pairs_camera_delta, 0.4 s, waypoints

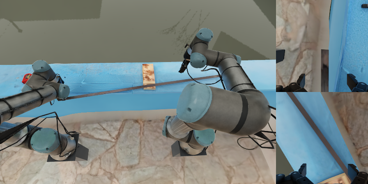R 303 -171 1009, -10 37 92, -44 82 -37, 87. L -523 18 1041, -2 50 86, -17 -85 49, 88. Camera 984, 1 -50 -86

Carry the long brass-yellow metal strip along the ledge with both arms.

R: position x=-83 y=+84 z=+109 rotation rx=-6.5 ry=-11.4 rz=-34.8 | L: position x=+0 y=+0 z=+0 rotation rx=+0.1 ry=+0.1 rz=+0.0
